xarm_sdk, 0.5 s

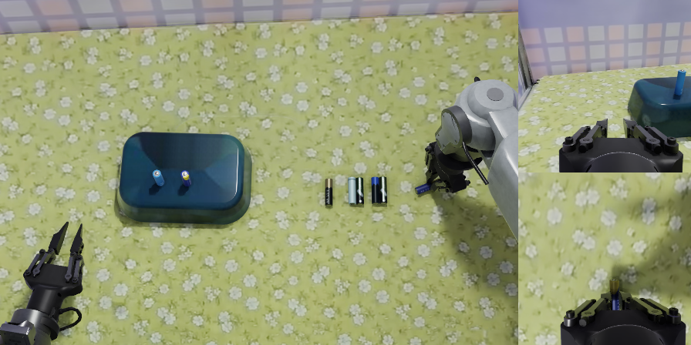R 502 -382 13, -1 3 -100, -95 -30 0, 13. L 452 247 71, 92 -21 -34, -22 -97 0, 25. Camera 150 -45 1223, 31 -2 -95, -7 -100 0
right.set_servo_cartesian([501.9, -382.0, 13.3, -179.9, 2.0, -72.6])
right.set_gripper_position(123)
left.set_servo_cartesian([452.4, 247.3, 71.2, 180.0, -69.9, -12.9])
left.set_gripper_position(235)

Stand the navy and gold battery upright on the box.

right.set_servo_cartesian([501.9, -373.0, 39.0, -177.9, 0.4, -70.7])
right.set_gripper_position(0)
left.set_servo_cartesian([452.5, 247.3, 71.3, 180.3, -69.9, -13.1])
left.set_gripper_position(236)
